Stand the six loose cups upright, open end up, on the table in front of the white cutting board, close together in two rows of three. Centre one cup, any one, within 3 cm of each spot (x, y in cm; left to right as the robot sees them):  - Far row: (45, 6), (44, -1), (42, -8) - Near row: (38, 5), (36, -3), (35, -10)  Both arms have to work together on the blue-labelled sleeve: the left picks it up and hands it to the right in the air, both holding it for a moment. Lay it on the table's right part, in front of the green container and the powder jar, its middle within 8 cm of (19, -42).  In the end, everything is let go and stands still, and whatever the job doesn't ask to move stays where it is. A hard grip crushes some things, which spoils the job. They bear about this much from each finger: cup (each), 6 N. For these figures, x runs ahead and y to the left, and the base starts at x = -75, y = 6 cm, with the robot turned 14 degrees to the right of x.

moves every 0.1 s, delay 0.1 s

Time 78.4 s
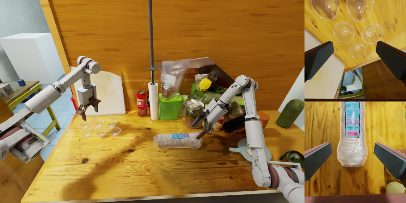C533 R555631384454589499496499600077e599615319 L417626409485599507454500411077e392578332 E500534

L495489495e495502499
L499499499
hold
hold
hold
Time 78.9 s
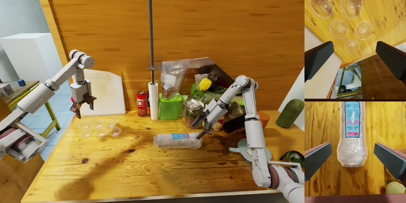C533 R555631384454589499496499600077e599615319 L413619405485599508454500411077e389579331 E500534

hold
hold
hold
hold
hold
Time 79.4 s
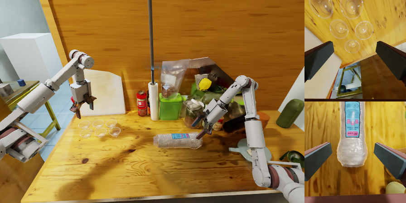C533 R555631384454589499496499600077e599615319 L413619405485599508454500411077e389579331 E500534

hold
hold
hold
hold
hold
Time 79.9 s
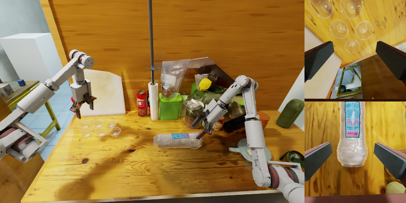C533 R555631384454589499496499600077e599615319 L413619405485599508454500411077e389579331 E500534

done
